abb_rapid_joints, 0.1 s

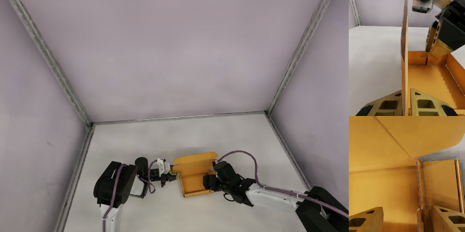R joints 35 90 39 -1 3 34, 307 -106 47, 53 30 -79, 7 -95 -31, 44. L joints -16 130 48 70 70 11, 350 42 63, 7 -99 -7, -100 -7 2, 1. Camera -41 63 884, 68 -2 -73, -7 -100 -3
T_ROB_R: MoveAbsJ [34.5,89.7,38.7,-0.9,3.0,33.6], vmax, fine, tool0;
T_ROB_R: g_MoveTo 44.3;
T_ROB_L: MoveAbsJ [-15.8,130.4,47.5,70.5,69.5,10.9], vmax, fine, tool0;
T_ROB_L: g_MoveTo 0.7;

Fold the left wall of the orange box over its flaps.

T_ROB_R: MoveAbsJ [34.2,88.4,39.5,-3.3,3.2,33.2], vmax, fine, tool0;
T_ROB_R: g_MoveTo 45.3;
T_ROB_L: MoveAbsJ [-15.6,130.4,47.9,70.4,69.7,10.9], vmax, fine, tool0;
T_ROB_L: g_MoveTo 0.0;
